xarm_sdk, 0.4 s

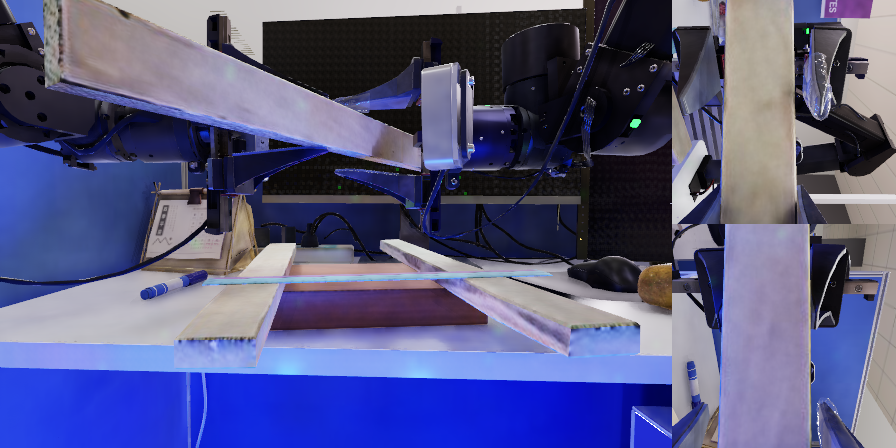R 337 -32 186, 6 100 -1, 1 1 100, 57. L 288 3 190, -5 -100 0, 1 0 100, 38. Camera -24 -12 125, 100 -2 -5, -2 -100 0
right.set_servo_cartesian([336.6, -31.6, 185.9, 90.6, -0.7, 176.6])
right.set_gripper_position(566)
left.set_servo_cartesian([288.1, 2.7, 189.8, 90.2, 0.8, -3.1])
left.set_gripper_position(372)

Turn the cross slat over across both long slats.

right.set_servo_cartesian([337.2, -31.4, 187.6, 90.2, -0.3, 176.6])
right.set_gripper_position(0)
left.set_servo_cartesian([288.0, 2.8, 188.9, 90.3, 1.1, -3.0])
left.set_gripper_position(0)
